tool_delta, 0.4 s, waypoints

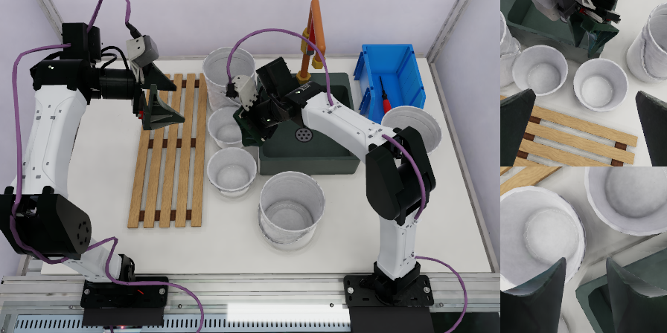R -17 805 529, -65 73 20, 44 16 88, 35. L -163 624 498, 91 34 23, 28 -9 -96, 87. Camera 943, -1 88 48, 100 1 0

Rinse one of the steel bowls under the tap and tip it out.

R505491500505502498501 L500500500500500500501
